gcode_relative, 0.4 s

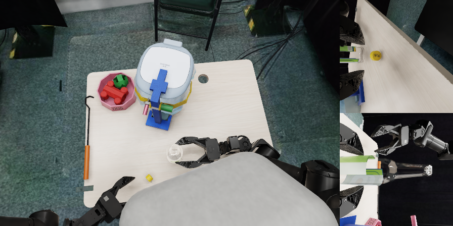R 259 0 89, -1 100 -2, 100 1 0, 61. L 160 153 63, 45 -62 -64, 80 59 -2, 51. Camera 153 33 914, 31 -3 -95, -9 -100 0

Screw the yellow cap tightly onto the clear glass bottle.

T1 G91 G1 X0.2 Y0.8 Z-8.1 A0.0 B0.0 C0.0 S20.0
T2 G91 G1 X-4.3 Y-0.9 Z-0.4 A0.3 B-0.7 C-0.8 S50.0
